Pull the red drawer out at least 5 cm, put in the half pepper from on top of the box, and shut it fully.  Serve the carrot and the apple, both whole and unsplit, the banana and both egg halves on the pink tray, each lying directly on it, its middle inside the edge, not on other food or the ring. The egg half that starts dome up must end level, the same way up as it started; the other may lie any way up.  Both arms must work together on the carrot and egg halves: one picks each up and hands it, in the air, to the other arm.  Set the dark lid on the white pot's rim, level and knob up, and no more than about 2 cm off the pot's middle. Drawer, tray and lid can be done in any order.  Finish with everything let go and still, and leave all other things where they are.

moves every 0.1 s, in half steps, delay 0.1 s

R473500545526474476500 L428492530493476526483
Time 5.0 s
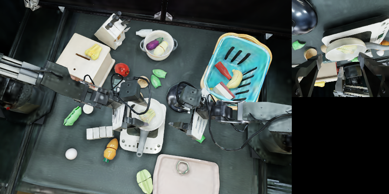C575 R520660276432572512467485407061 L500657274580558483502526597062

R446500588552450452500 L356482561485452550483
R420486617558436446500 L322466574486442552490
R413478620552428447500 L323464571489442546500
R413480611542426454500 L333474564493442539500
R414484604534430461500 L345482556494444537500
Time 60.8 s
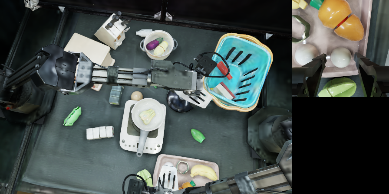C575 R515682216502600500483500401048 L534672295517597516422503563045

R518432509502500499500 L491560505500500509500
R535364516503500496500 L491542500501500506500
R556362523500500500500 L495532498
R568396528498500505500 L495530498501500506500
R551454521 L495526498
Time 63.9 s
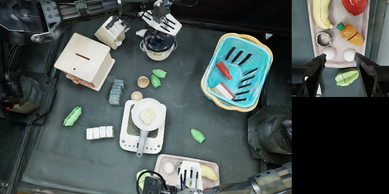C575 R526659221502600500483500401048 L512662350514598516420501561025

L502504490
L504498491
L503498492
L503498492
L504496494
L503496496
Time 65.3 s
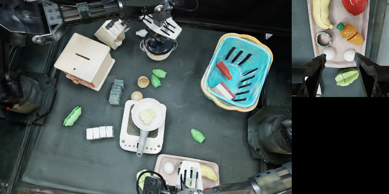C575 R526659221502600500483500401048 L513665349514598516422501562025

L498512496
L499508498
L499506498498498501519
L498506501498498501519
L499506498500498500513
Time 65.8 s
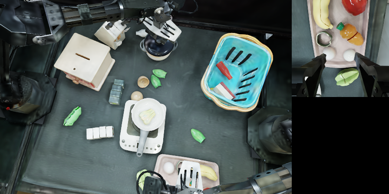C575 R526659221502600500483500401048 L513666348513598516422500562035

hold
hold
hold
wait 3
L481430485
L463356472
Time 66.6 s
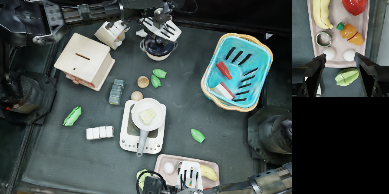C575 R526659221502600500483500401048 L512666348513598516421500562042

L439338464503502496500
L426358464503502492500
L447422475502502495500
L470470490
L489494496
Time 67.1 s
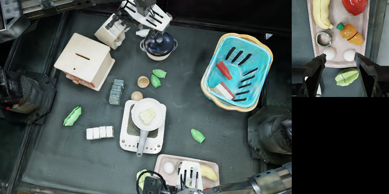C575 R526659221502600500483500401048 L500643342513598516421500562042

L497492499
L500488500
L500486500
L500486500
L501486502
L501488502
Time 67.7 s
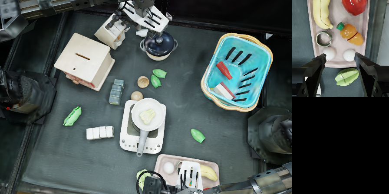C575 R526659221502600500483500401048 L499644341513598516421500562042

L500494500
hold
hold
hold
hold
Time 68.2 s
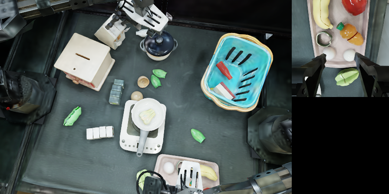C575 R526659221502600500483500401048 L499643341514598516422501562042

hold
hold
hold
hold
hold
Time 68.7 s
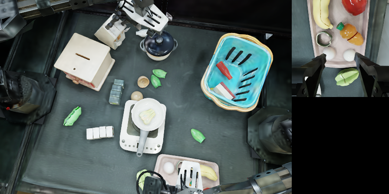C575 R526659221502600500483500401048 L499643341514598516422501562042

hold
hold
hold
hold
hold
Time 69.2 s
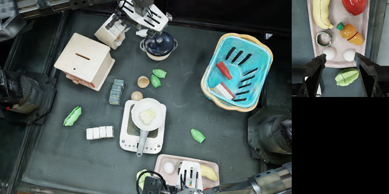C575 R526659221502600500483500401048 L499643341514598516422501562042

done
